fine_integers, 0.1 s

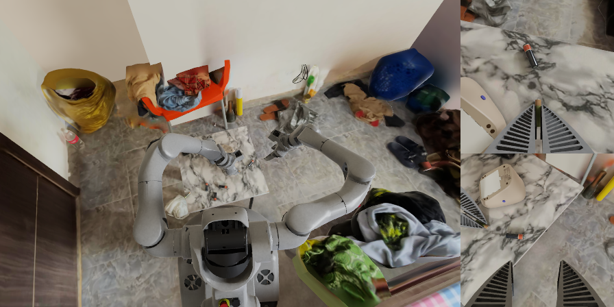R 535 -267 116, 24 30 -92, 80 -60 1, 74. L 481 -78 18, 14 -31 -94, -91 -41 0, 7. Camera -164 -7 1408, 48 -3 -87, -6 -100 -1
53471,-26679,11595,-26184,-13085,-5343,7373,48146,-7757,1787,24536,-15873,4287,735

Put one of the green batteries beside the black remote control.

53463,-26676,11593,-26185,-13074,-5351,7417,48128,-7645,2483,24541,-15867,4289,0
